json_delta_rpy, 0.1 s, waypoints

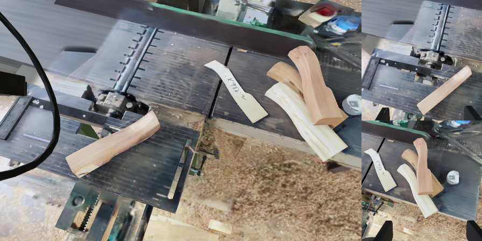R 374 -358 417, 48 2 -88, -1 -100 -2, 88. L 374 362 417, 49 1 -87, -3 -100 -3, 87. Camera 151 75 738, 46 1 -89, 1 -100 0

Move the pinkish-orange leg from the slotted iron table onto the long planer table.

{"left": {"position": {"x": 1.8, "y": -2.6, "z": -7.3}}}
